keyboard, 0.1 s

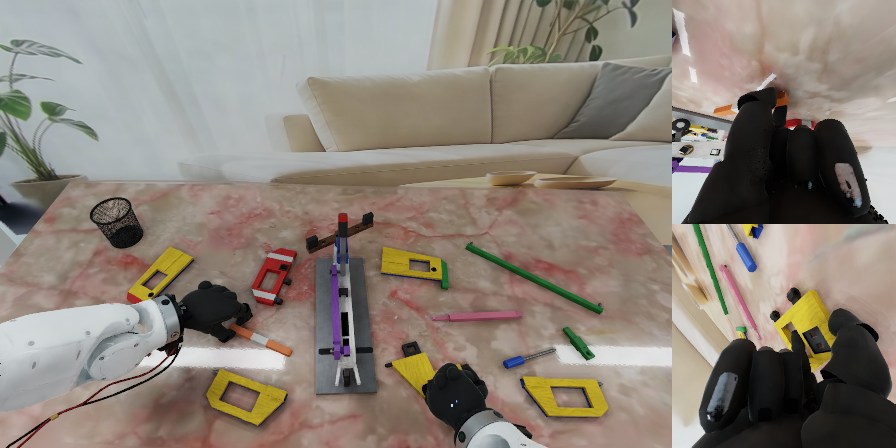R 223 672 209, 25 97 7, 27 0 -96, 40, tips -8 -129 194, 4 -175 190, -26 -133 97, -14 -131 88, 7 -125 77. L -190 679 347, 32 94 -12, 37 -1 93, 13, tips -35 139 189, -31 145 181, -41 124 94, -31 126 85, -12 122 85. Camera 689, 1 73 68, 100 -1 0

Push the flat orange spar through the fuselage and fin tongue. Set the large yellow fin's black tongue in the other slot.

R> x12 L> r2 w2 x13
